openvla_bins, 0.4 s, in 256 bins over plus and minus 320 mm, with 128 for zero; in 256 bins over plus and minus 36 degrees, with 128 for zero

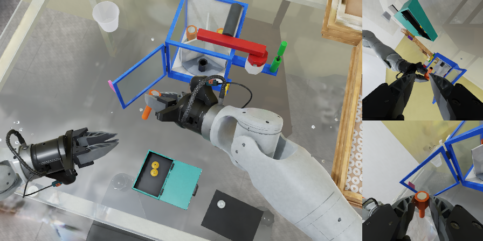R -59 -47 758, -76 -35 56, 64 -19 75, 26. L -151 39 757, 95 -28 13, -26 -49 83, 29. Camera 834, 0 -34 -94

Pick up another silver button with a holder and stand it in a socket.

140 116 133 147 174 156 0 128 128 128 128 128 128 98
